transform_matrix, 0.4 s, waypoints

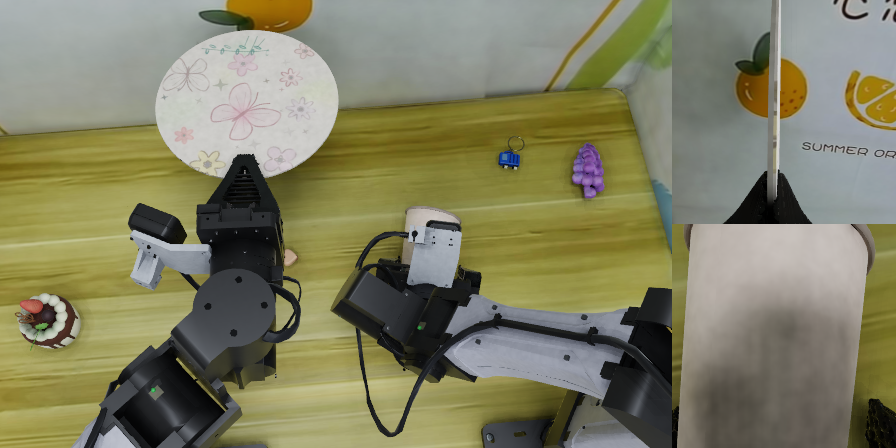R 233 -91 17, 65 -23 -72, -26 -96 8, 80. L 268 115 289, 100 -3 -8, 8 -1 100, 3. Camera -10 52 834, 36 -3 -93, -8 -100 0
right matrix: 0.712 -0.255 0.654 0.233 -0.130 -0.963 -0.235 -0.091 0.690 0.082 -0.719 0.017; gripper: 0.080
left matrix: 0.034 0.080 0.996 0.268 0.999 -0.005 -0.034 0.115 0.003 0.997 -0.080 0.289; gripper: 0.003

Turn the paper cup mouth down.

right matrix: 0.344 -0.314 0.885 0.247 -0.104 -0.949 -0.296 -0.089 0.933 0.010 -0.359 0.031
left gripper: 0.000
